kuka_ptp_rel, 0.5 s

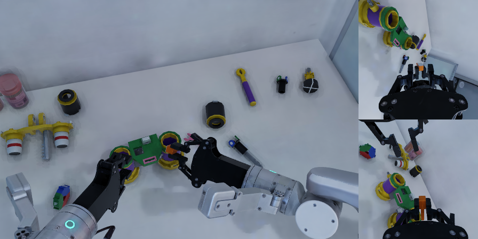R joints 66 57 -98 -101 20 -10 -13, 511 -67 150, 66 73 -18, 58 -35 73, 11. L joints -26 30 36 -121 -128 -19 58, 484 32 182, 73 -48 -49, 46 -18 87, 24. Camera 205 -3 744, 53 -12 -84, -21 -98 0

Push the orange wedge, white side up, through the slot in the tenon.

R: PTP_REL {A1 -0.44, A2 -3.87, A3 0.94, A4 3.78, A5 -8.35, A6 -4.90, A7 0.00}
R: GRIP(0.0)
L: PTP_REL {A1 0.07, A2 -0.09, A3 -0.09, A4 0.00, A5 0.10, A6 0.08, A7 0.07}
L: GRIP(22.6)
